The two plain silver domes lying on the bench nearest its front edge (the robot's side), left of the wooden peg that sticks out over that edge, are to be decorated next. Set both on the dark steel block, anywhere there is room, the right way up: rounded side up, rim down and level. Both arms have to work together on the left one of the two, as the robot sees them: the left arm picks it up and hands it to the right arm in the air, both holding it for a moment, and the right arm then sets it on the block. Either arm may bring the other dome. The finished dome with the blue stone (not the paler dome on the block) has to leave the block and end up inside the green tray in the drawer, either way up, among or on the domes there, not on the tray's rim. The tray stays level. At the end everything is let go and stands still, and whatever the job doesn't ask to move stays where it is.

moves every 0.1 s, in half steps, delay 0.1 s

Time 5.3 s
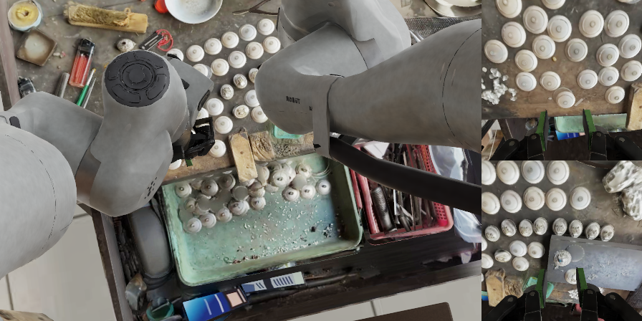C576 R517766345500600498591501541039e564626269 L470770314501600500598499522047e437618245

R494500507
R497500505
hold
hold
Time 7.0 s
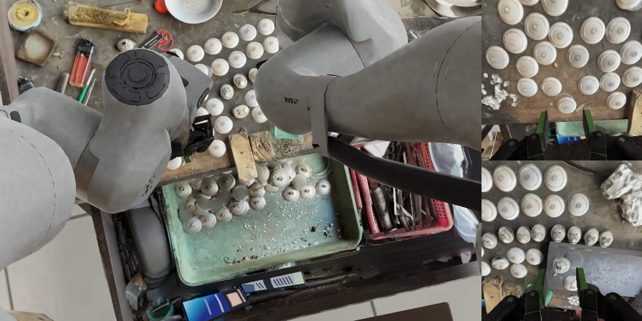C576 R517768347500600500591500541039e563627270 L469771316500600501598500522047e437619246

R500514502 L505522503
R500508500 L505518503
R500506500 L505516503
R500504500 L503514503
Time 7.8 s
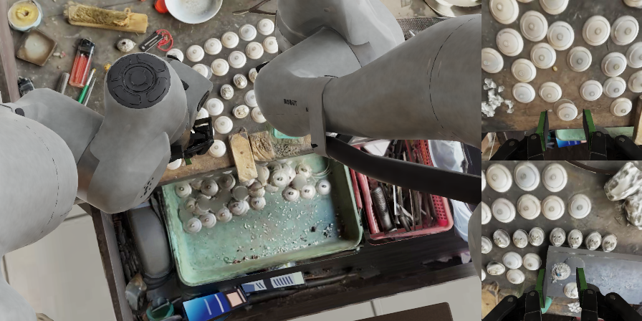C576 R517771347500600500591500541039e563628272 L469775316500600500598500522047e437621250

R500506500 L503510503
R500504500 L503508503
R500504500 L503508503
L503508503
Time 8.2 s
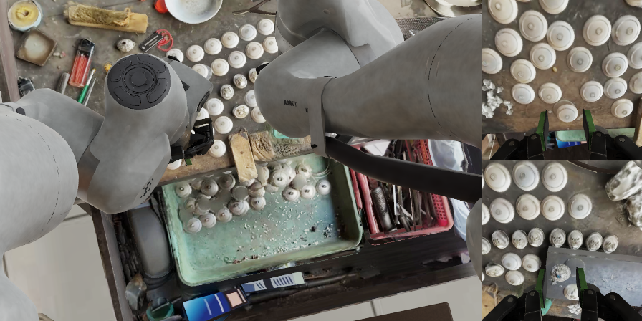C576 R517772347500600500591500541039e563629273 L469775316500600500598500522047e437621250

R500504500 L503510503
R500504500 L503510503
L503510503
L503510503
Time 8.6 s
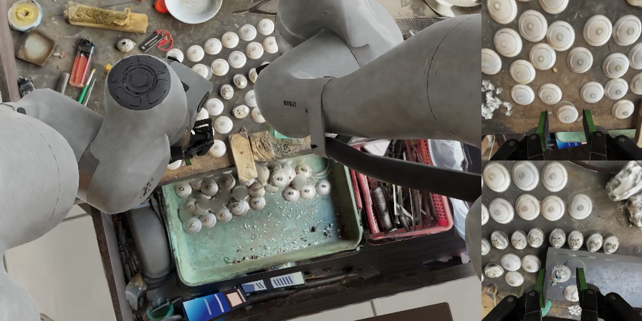C576 R517772347500600500591500541039e562629273 L469776316500600500598500522047e437621251

L503508503
L503506503
L503506503
L503504503
L503504503
L503504503
L502504500
L502504500
L502504500
L502504500
L502504500
L502504500
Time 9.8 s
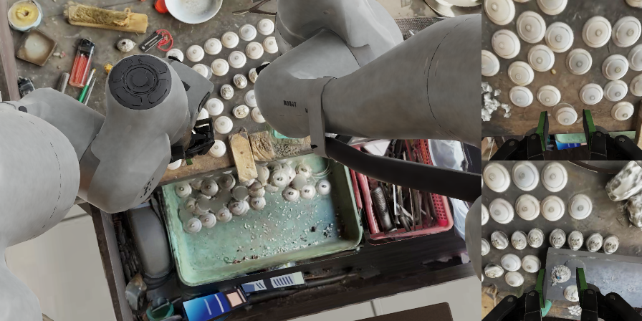C576 R517772347500600500591500541039e562629273 L469776316500600501598500522047e437622252

L502504500
L502504500
L500504498
L500504498
L500504498
L500502498
R500500500 L500500498
R500500500500500500460 L500500498498498502460
R500500500500500500460 L498500498498498502460
R500500500500500500463 L499500496498500502460
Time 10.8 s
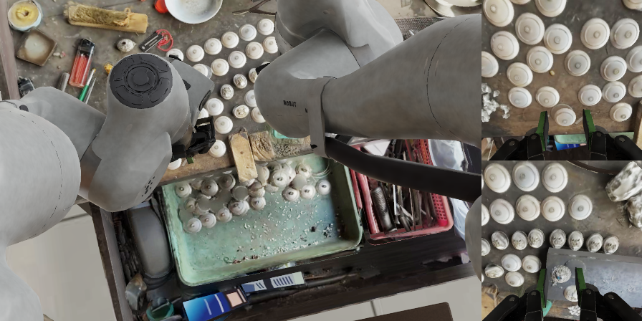C576 R517772347500600500591500541037e562629273 L469776317500600501597499522047e437622252

R503498497500500500475 L500504492498500500470
R505496497500500500475 L500504490498500500475
R505496497500500500475 L500504490498500500475
R505496497 L500504490498500500475
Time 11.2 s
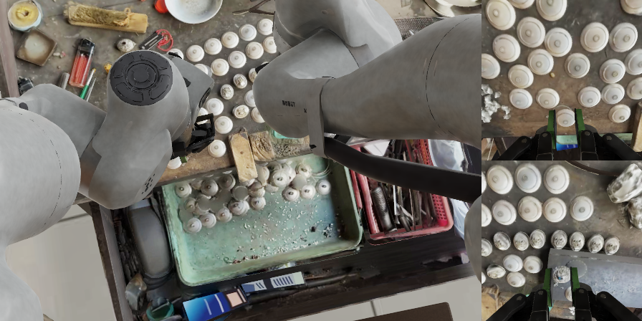C576 R516772347500600500591500541024e562629272 L469776317500600501597500523026e437622251

R505496497 L500504490
R505496497 L500504490
R505496497 L500504490
R505496497 L500504490
R505476497 L500478490
R503454495 L502450492
R506430475500502500490 L510426500498514500490
R506406454500504500490 L516402512500530500490
R509392422498508500490 L516386528502540500490
R508386399496510499490 L519380535504544501490
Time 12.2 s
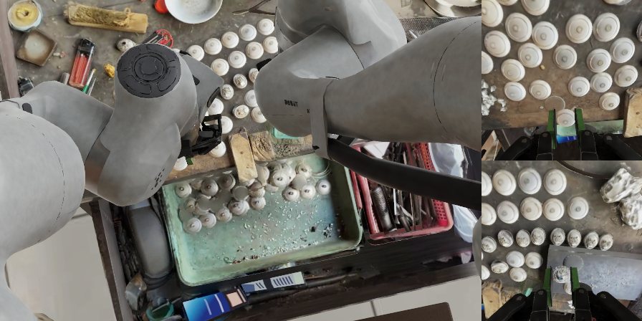C576 R517767347500600502592499540024e564626269 L473771316500600498599500515026e437620248

R506412409496510501490 L510406527504532501490
R505438431496506501490 L502434517502518498490
R502464455496504501490 L494458507502508498490
R499478469495504503490 L491470504
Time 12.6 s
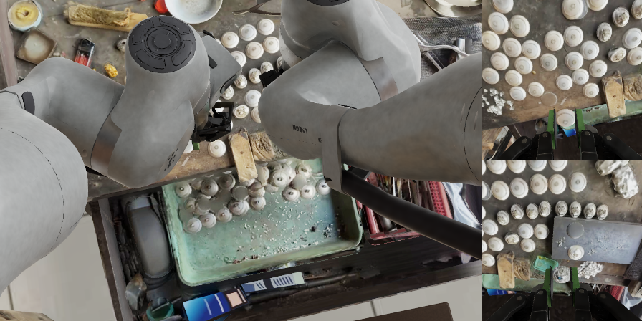C576 R518756339501600502593498537024e567619258 L475761320499600500600501500026e438617242

R495484476493502503490 L491470504
R495482478495502503490 L493472505
R494482480 L493472505
R494482480 L493470505
R492482482 L493472505
R492480482 L493472505
R492480482 L493470505
R492480482 L493470505
R492480482 L493470505
R492480482 L493472505
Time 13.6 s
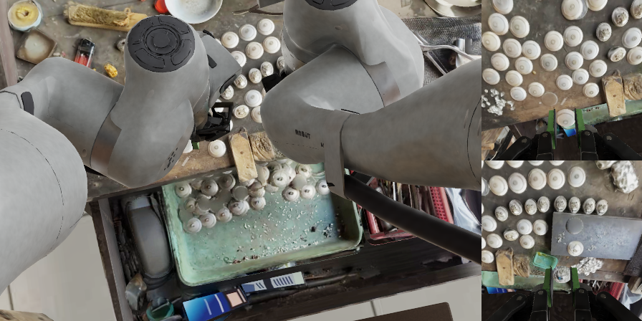C576 R519756337501600502593498536024e567619257 L475761320499600500600501500026e438617242

R496482483 L493472505
R499484487 L493472503
R502488490 L493474503
R504494493 L494474501
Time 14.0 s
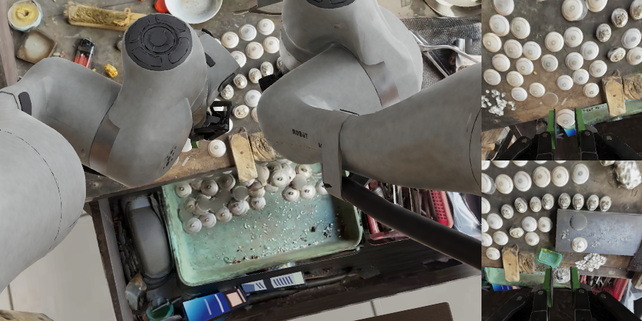C576 R517755336500600501594500535024e567618256 L475761320500600500600500499026e438617242

R503498495 L494476501
R503498497 L494476501
R501498496 L494476501
R501498496 L494476501
R501498496 L494476501
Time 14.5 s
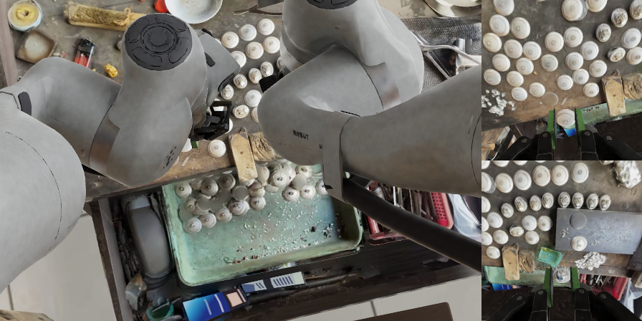C576 R518754336500600501594499535024e568618255 L475760320500600500600500499026e438617241

R501498496 L494478501
R501498496 L496484501
R503498497 L498492498
R502498498
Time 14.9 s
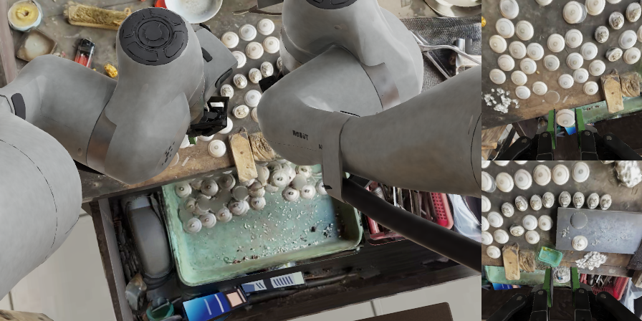C576 R517754335500600500594500535024e568618255 L474757321500600500600500499026e438616239

R502498500 L499506496
R502498500 L499506496
L499506496
L499506496
L499506496
L499506496
L499506496
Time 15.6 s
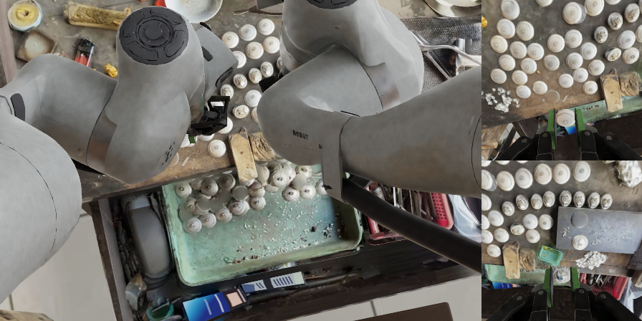C576 R517754335500600500593500536024e568618255 L474757321500600500600500499026e438616239

L498506498
L500504498
hold
hold
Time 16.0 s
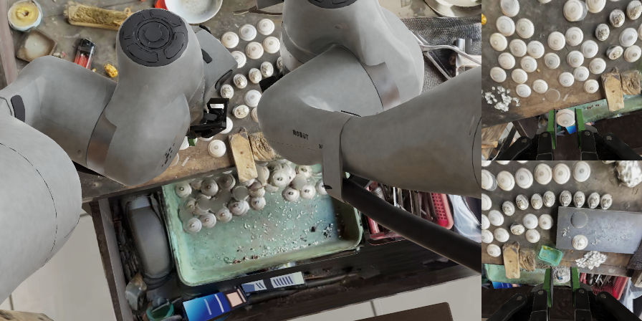C576 R518754335500600500593500536024e568618255 L474757320500600500600500499026e438616239

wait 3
R504508472503506507490
R508516445505512513490
R510516449508512512490
R517516436509514514490
R518516430513516517490
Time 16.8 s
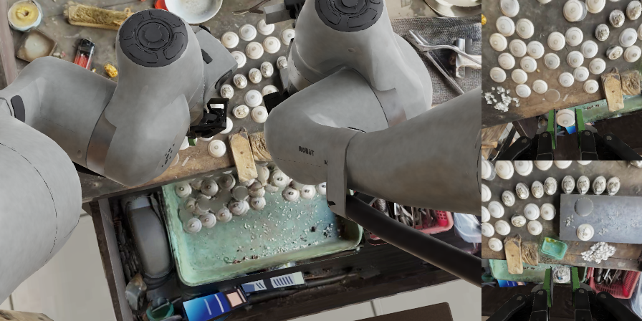C576 R518757329495600500595505531024e569617252 L474757320500600500600500499026e438616239

R518518420514518520490
R518512438513514515490
R519516437513514515490
R514522438514518518490
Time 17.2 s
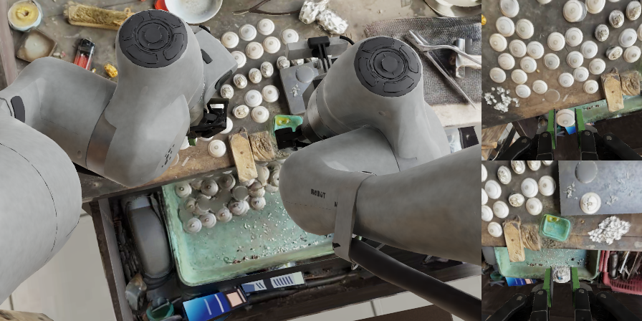C576 R520761317486599504596513523024e570614245 L474757320500600500600500499026e438616239

R512530431516520520490
R508524446513514513490
R504538456515508507490
R502554466515504507490
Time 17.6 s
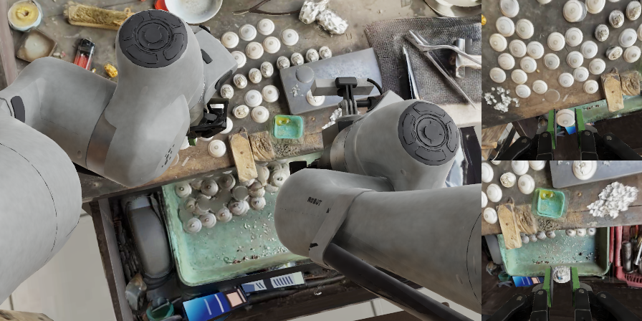C576 R523765307476597510596522515024e569614242 L474757320500600500600500499026e438616239

R499574467515502505490e434540592
R497574477512502503490e437542596
R491592484508502500490e422554609
R488592489507502495490e421554605
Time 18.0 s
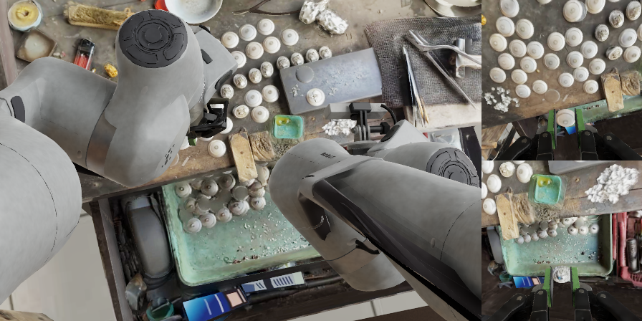C576 R524767303471594516595526515024e566614242 L474757320500600500600500499026e438616239

R491612494508500494490e403564603
R494628501508500492490e386574595
R496616507506498491490e392568576
R503622513507498489490e385576564
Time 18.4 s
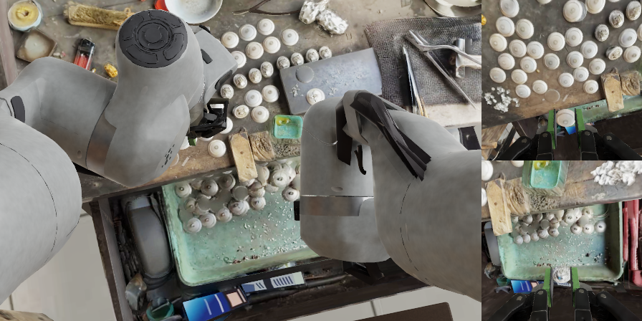C576 R522777299468592521594530516024e558620252 L474757320500600500600500499026e438616239

R507622514507498489490
R508620510506498491490
R512594509504498491490
R517588508500498490490e412568517
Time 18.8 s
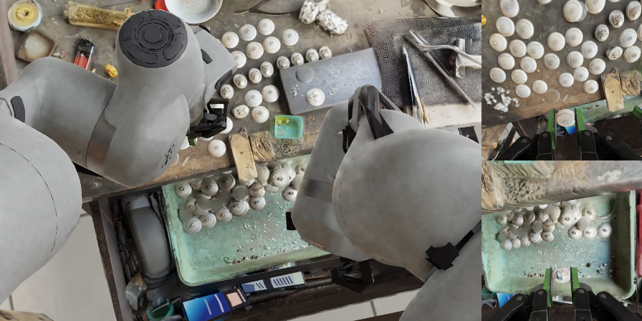C576 R520790299467591524594530517024e547627259 L474757320500600500600500499026e438616239

R516580510500498490490e416566508
R514576509500500490490
R513566505500500492490
R515562505498502491490
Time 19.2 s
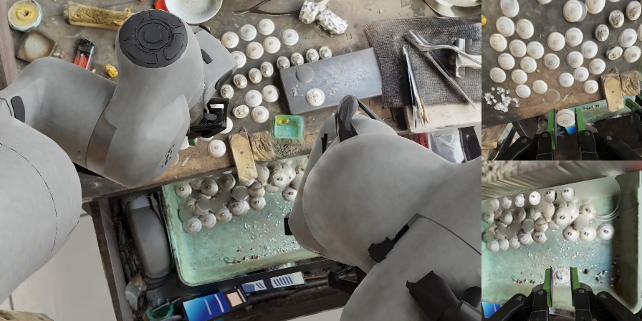C576 R520801299467591524594529519024e537635261 L474757320500600500600500499026e438616239

R519556508498502491490e438552492
R520550511500504492490e440550486
R519546508500502492490
R518544504498500491490
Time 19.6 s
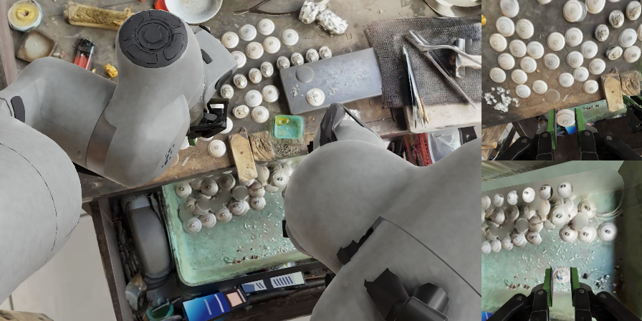C576 R520805299467591524594529518024e533639262 L474757320500600500600500499026e438616239

R519542506498502491490
R520540511500502492490e451544483
R522538511500502492490e449542480
R521532509500502492490
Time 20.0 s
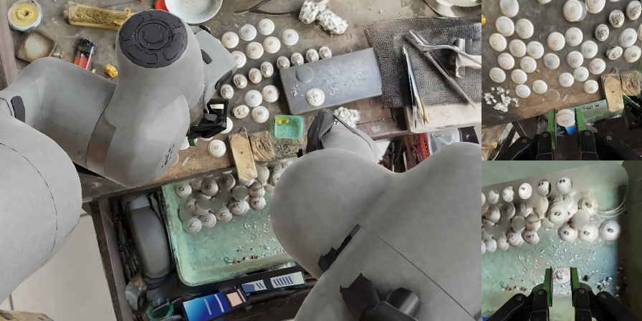C576 R520809299467591524594529518024e529642261 L474757320500600500600500499026e438616239

R519528506500500492490
R519524508500500492490
R522520511500502492490
R522518513500502492490
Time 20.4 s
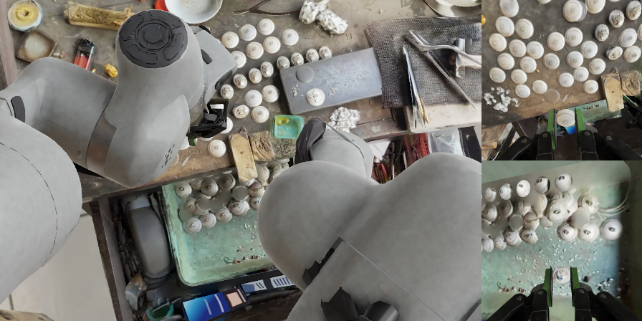C576 R519810298468592524594528519024e526644259 L474757320500600500600500499026e438616239

R522518511499502494490
R522518511499502494490
R523518509500502492490
R523518509498502491490
R523518509498502491490
R523518509498502491490
R524518510500500492490
R524518510500500492490
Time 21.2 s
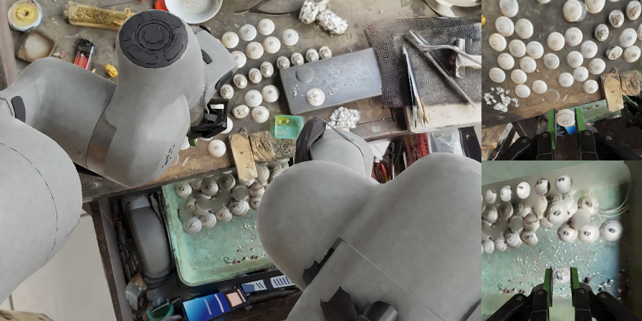C576 R519810299468591524594528518024e526644259 L474757320500600500600500499026e438616239

R521518507500500492490
R515516505497500493490
R513514505499500494490
R513512505499500494490
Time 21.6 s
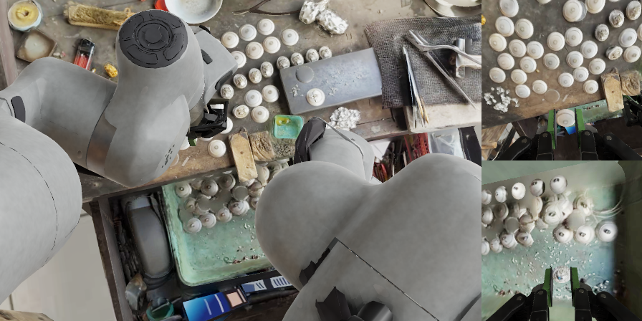C576 R520811299469592525594528518024e526645259 L474757320500600500600500499026e438616239

R514512503499500494490
R516512504499500494490
R516512504499500494490
R516512504499500494490
R515512505499500494490
R515512505499500494490
R514512503
R512510503
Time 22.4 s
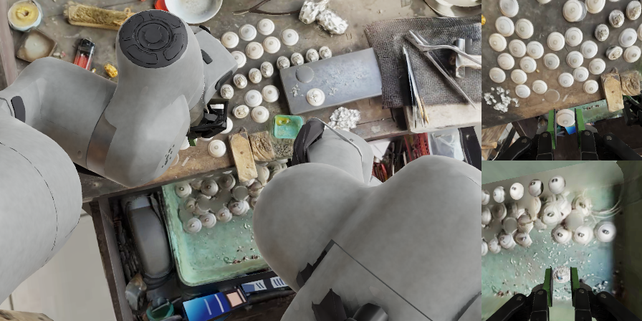C576 R521812299469592525595527518024e525645259 L474757320500600500600500499026e438616239

R510508502
R509508504
R509506504
R509506504
R509506504
R509506504
R509506504
R508506502
R506506499
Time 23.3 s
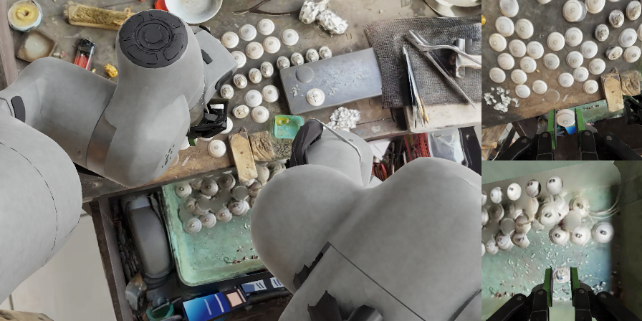C576 R522812300470592525595526517024e524646258 L474757320500600500600500499026e438616239

R504504499
R502502498
hold
hold
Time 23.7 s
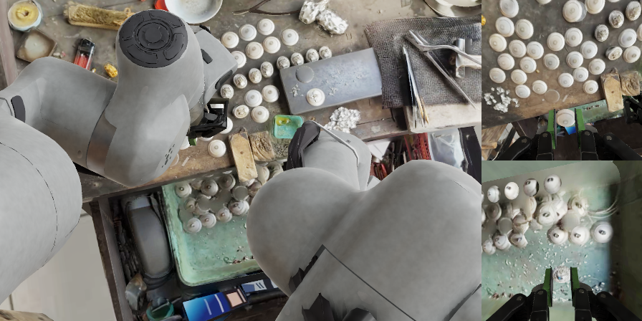C576 R522813300470592525595526518024e523646258 L474757320500600500600500499026e438616239

hold
R504500499498498500521
R504500501498498500521
R502500500498500500521
R502500500500500500513
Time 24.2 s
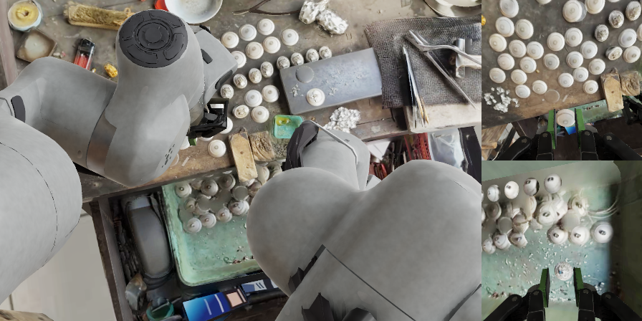C576 R522813300470592524595526518038e523646258 L474757320500600500600500499026e438616239

hold
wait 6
R503470503504494501500
R505440505510488502500
R503436503509488504500
